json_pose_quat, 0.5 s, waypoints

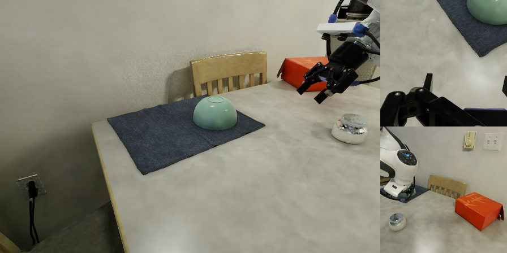R 603 75 117, 21 63 -75, 89 -44 -12, 87. Camera 261 637 356, 76 -41 -51, -48 -88 -1
{"arm": {"position": [0.603, 0.075, 0.117], "rotation": [0.234, -0.804, -0.477, -0.267], "gripper": 0.087}}

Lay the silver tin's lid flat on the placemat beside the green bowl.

{"arm": {"position": [0.523, -0.011, 0.112], "rotation": [0.131, -0.840, -0.486, -0.201], "gripper": 0.088}}
